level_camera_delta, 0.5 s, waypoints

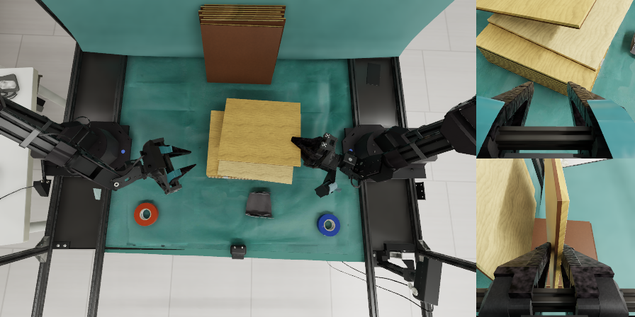R 184 658 168, -90 6 42, 2 -98 20, 7. L -128 667 114, 80 50 34, 38 2 -92, 37. Camera 794, 2 98 17, 100 -2 0

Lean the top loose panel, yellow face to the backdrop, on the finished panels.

R440502643425498508493 L500500500500500500501
